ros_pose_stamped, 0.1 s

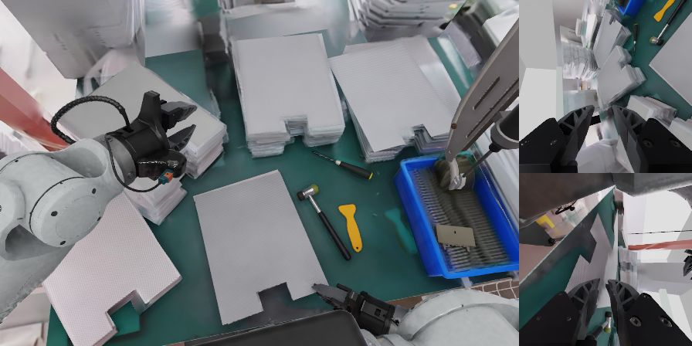R 120 -137 64, 59 73 -35, 31 20 93, 16. L 422 53 342, 62 -61 -49, -40 29 -87, 30. Camera 97 0 790, 40 -9 -91, -21 -98 0
right_pose: {position: {x: 0.1202, y: -0.1368, z: 0.0637}, orientation: {x: 0.319, y: 0.759, z: 0.545, w: 0.160}}
right_gripper: {position: 0.0158}
left_pose: {position: {x: 0.4218, y: 0.0531, z: 0.3423}, orientation: {x: -0.365, y: 0.783, z: -0.470, w: 0.178}}
left_gripper: {position: 0.0299}

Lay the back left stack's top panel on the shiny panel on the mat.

right_pose: {position: {x: 0.1173, y: -0.1337, z: 0.0536}, orientation: {x: 0.316, y: 0.794, z: 0.496, w: 0.154}}
right_gripper: {position: 0.0237}
left_pose: {position: {x: 0.4217, y: 0.0530, z: 0.3421}, orientation: {x: -0.365, y: 0.783, z: -0.470, w: 0.178}}
